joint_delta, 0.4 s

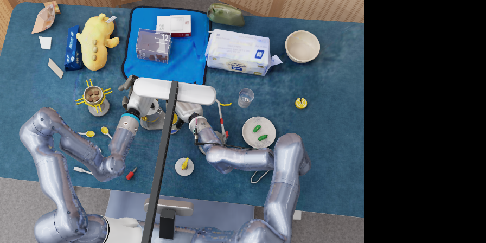R joints 66 -97 26 -93 -15 49 -54, 408 39 87, -27 58 -77, 91 41 -1, 44, tips -18 95 124, -32 134 138, -27 82 75, -44 82 67, -61 88 57. L joints -67 -82 -15 -122 13 89 121, 444 174 180, 20 28 -94, 83 -56 1, 27, tips 32 94 114, 58 123 134, 54 83 87, 90 89 99, 80 91 59. Camera -82 -48 1505, 32 3 -95, 11 -99 0

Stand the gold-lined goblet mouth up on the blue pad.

R500482494527491489504456i500500500 L500500500500500500500507t500500499i500499500m500500500
